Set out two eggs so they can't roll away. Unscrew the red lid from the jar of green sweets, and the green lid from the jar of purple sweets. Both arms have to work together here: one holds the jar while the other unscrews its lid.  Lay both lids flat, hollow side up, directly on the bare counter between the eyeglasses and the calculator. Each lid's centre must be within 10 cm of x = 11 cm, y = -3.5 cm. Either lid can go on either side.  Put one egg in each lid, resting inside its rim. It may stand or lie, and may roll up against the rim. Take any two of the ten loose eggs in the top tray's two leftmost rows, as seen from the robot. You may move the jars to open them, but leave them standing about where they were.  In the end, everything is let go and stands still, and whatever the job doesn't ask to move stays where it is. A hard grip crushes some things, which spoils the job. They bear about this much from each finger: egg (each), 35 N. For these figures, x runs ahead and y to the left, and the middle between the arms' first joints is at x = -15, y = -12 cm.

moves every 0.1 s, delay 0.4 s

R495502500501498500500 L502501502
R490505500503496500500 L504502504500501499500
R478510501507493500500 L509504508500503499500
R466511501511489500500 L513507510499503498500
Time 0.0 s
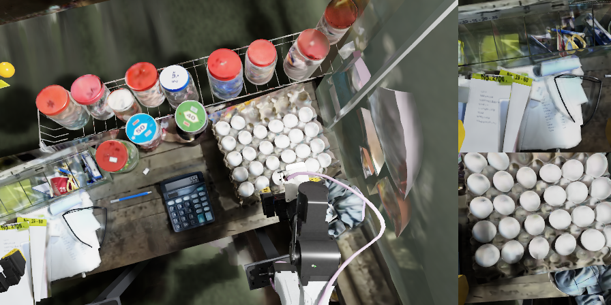C588 R538728238490588547597499523094 L365727194487586549597500524095

R460510503514487500500 L516510513498504497500
R460508507517488501500 L517511514498503496500
R462507510517490502500 L515511514498502496500
R461507512517491504500 L517511515498502496500
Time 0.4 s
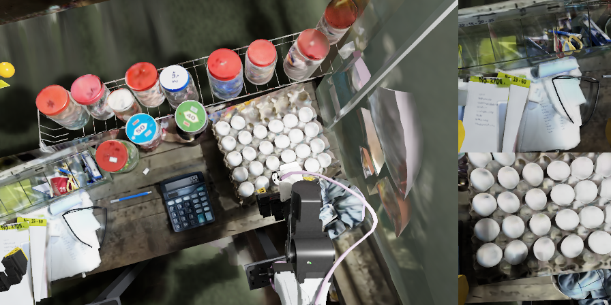C588 R534733238488588546596498528094 L367727195489586550598500521095

R460505513518491505500 L518511517499503496500
R459505512518491506500 L520512518498503496500
R471499511515495505500 L513509513499501497500
R470497511515496507500 L514509513499501497500
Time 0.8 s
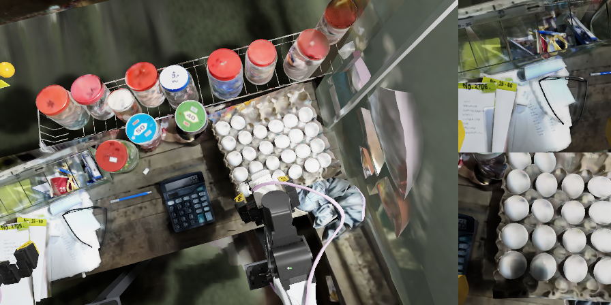C588 R521740237481583553590494543094 L372730200494587549599498516095

R467498511516495508500 L516509514499501497500
R459504508516493509500 L520511517498503497500
R468499508513495508500 L515510514498501497500
R467496510514496509500 L513510513498500497500
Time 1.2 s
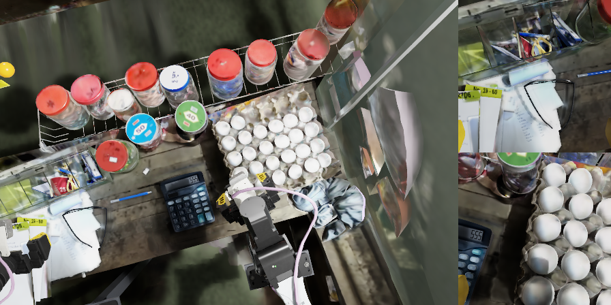C588 R510746238472576558585491552094 L378732205499588548599495511095

R464496511515496510500 L515509514498500497500
R457504509515495511500 L520511516498502497500
R466502508512496509500 L515510513498501498500
R466499510512497511500 L514508514498500498500
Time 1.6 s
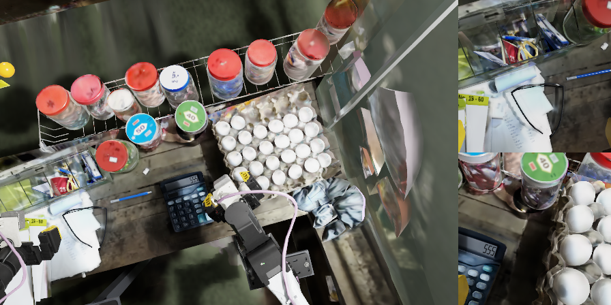C588 R499751238464569563581490558094 L384735209503588547599492507095

R463497511513498513500 L515507515498500498500
R456503508513496514500 L519509518498501497500
R465500507511497512500 L514505515
R465497507511498513500 L514502515500500498500
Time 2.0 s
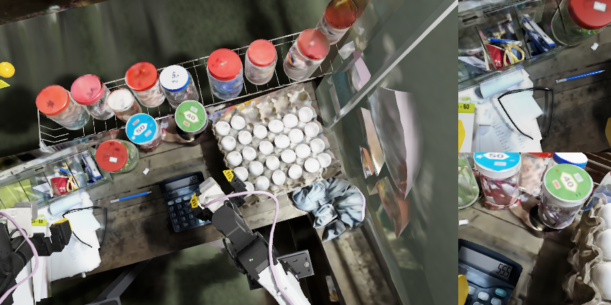C588 R489757238456561566577489562094 L389738214507589545599490504095

R462494508513499515500 L516501516
R456500505513498516500 L520503519500500498500
R466500504510498513500 L515504515
R467495505510499515500 L514504515499499498500
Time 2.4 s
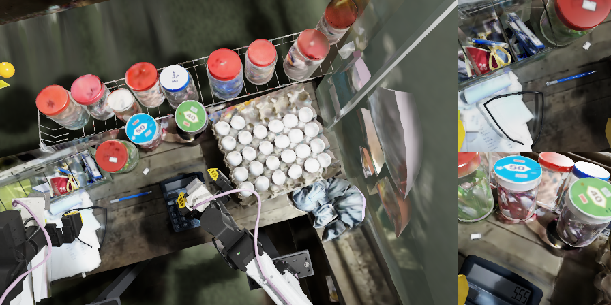C588 R478763239449553567575489565094 L395742218510590542599488502095

R464492505511499517500 L515503516499499498500
R457499501511498518500 L519504519499499497500
R467500500508499515500 L515504515
R468496501508499515500 L515505514498499498500
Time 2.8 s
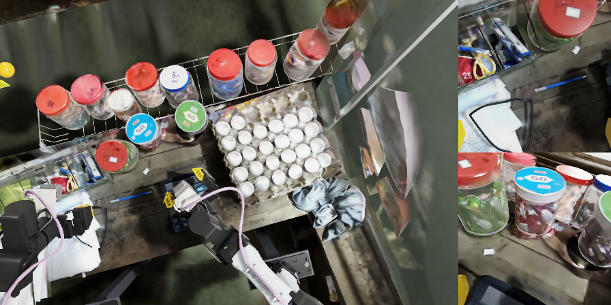C588 R467769239442545568573491568094 L401744222513591540599486500095

R466493502509499516500 L516504515
R459499500508498516500 L520505518498499498500
R466495500507498514500 L515506513
R465489505507498514500 L513506512498498498500
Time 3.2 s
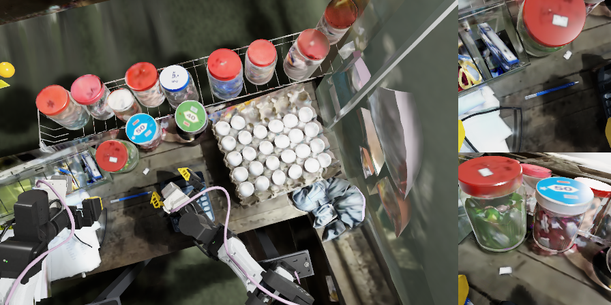C588 R456775239437536569572493570094 L406747227515591539599484500095

R465487509507499514500 L512505511
R463494509505499512500 L514504513499499498500
R471498505503499509500 L512503511
R477498505503499507500 L509503509
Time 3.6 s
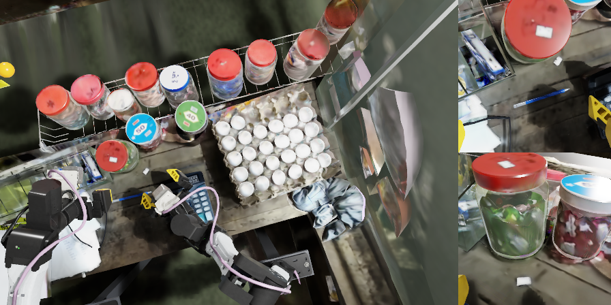C588 R447782238433530568570495572094 L411749232516591537598483499095

R480495507503499506500 L508502507499498499500
R481497508502499506500 L508501507
R484498506502499504500 L507501507499499500500
R486499505501499504500 L505502505
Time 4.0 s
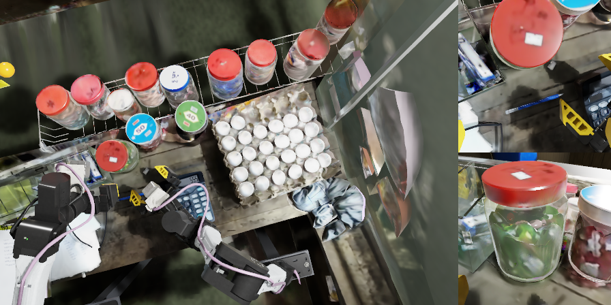C588 R438784240430523567569497572094 L415751235517592536598481500095

R488498504501499504500 L504502504
R489498505501500504500 L503502502498499500500
R489498505501500504500 L504502503
R489498506501500504500 L504502503
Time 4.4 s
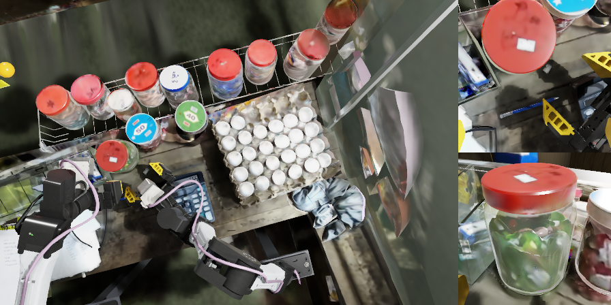C588 R433785242429521568569498572094 L418751237518591536598481500095

R490498505501499503500 L504503501
R492497504501499503500 L503503500
R494496503501499503500 L501502499
R494496502501499503500
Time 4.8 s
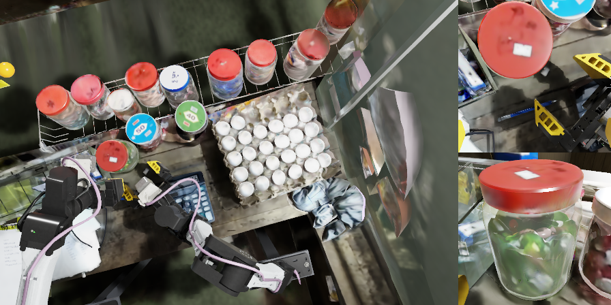C588 R432786243429521568569498572094 L419752238519591536598480500095

R494496501501499503500
R494496501501499503500
R495496501501499503500
R496496501 L500501499
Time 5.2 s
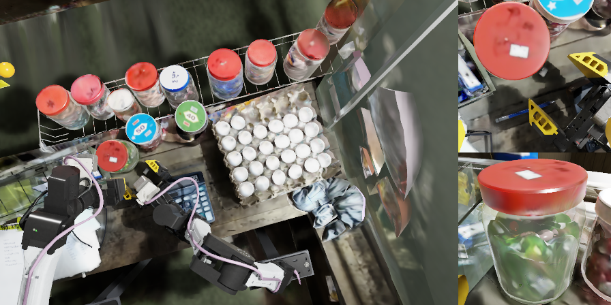C588 R431787244429520568569498572094 L419752239519591536598480500095

R497496500
R498497500
hold
hold
hold
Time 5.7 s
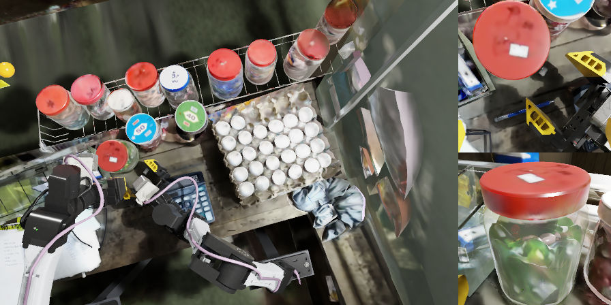C588 R429786244429519567568499573094 L420752239519592535598480501095

hold
R498503503
R495505505
R489509510
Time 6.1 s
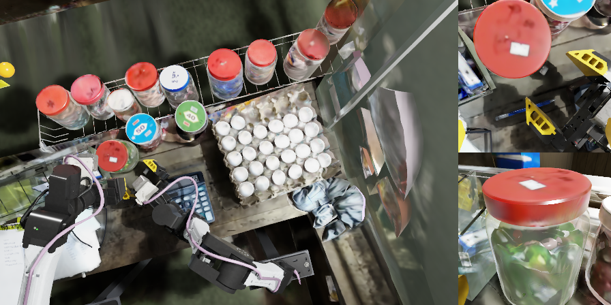C588 R429786244428518567568499573094 L419752239518592534598480501095

R486511514
R490510512
R493509512
R495509511
R493508511
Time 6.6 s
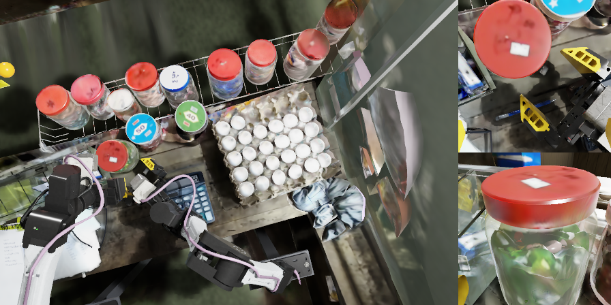C588 R426787246428517567568500573094 L419752239518592534598480501095

R497509508499501497500
R498509506498501497500
R498508507498501497500
R497507509499501497500
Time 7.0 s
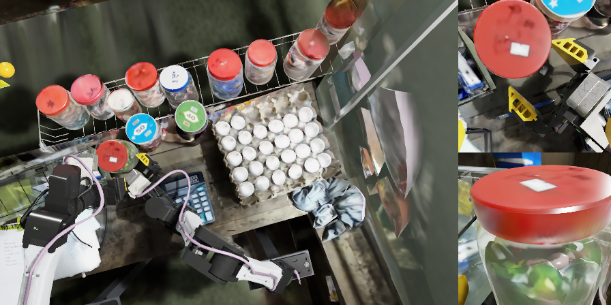C588 R422788249427515567568500573094 L419752239518592534598480501095

R498507508499501497500
R498506506499500497500
R497506505499500497500
R498506503499500497500
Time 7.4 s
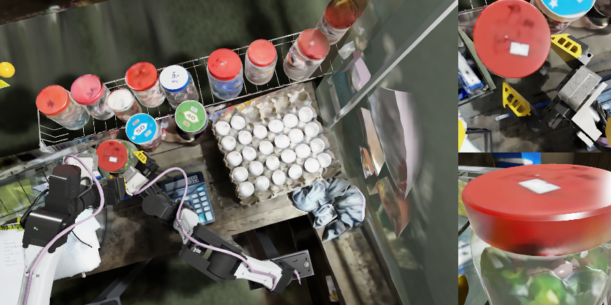C588 R420788251428515567568500573094 L419752239518592534598480501095

R499506502499499497500
R500506500499499497500
R500506500499499497500
R500506500499499497500
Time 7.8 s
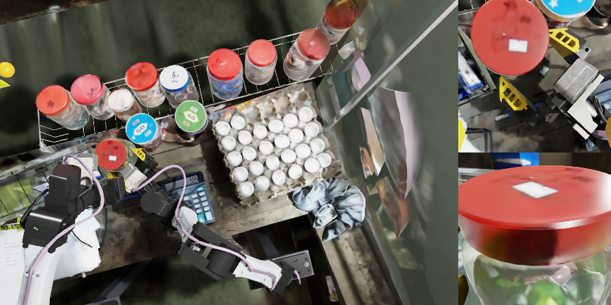C588 R419788253428515568569500573094 L419752239518592534598480501095

R500506500499499497500
R500506500499499497500
R500505500
R500504500
R500502499
hold
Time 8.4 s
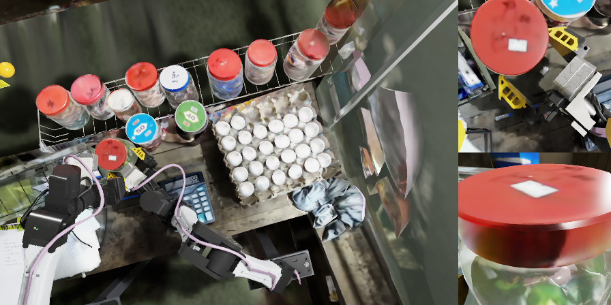C588 R419789253428516568569500573094 L419752239518592534598480501095

hold
hold
R500500500500500500460
R500500500500500500460
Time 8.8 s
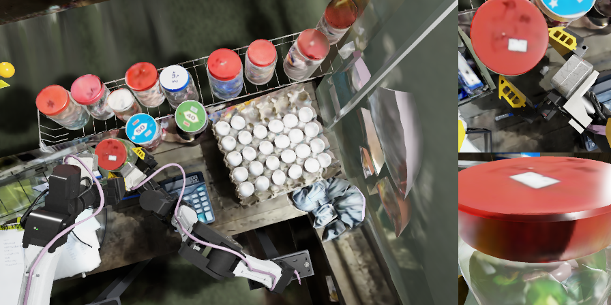C588 R419790253428518567568500573094 L419752239518592534598480501095

R500500500500500500460
R500500499500500500460
R500500500500500500460
hold
hold
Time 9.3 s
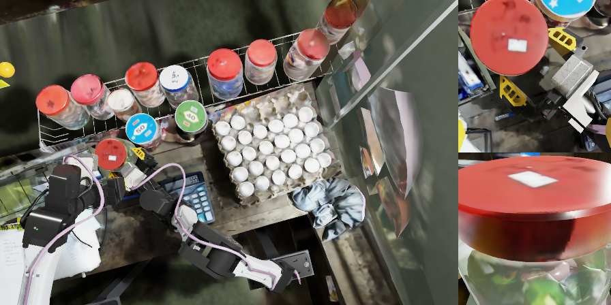C588 R419790254428518567568499573092 L419752239518592534598480501095

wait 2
R501492499
R502483498
R505473493504500498490
R509463489507500496490
R513462483514500494490
R511462480519500494490
R508462482520500497490
R507464485521500498490
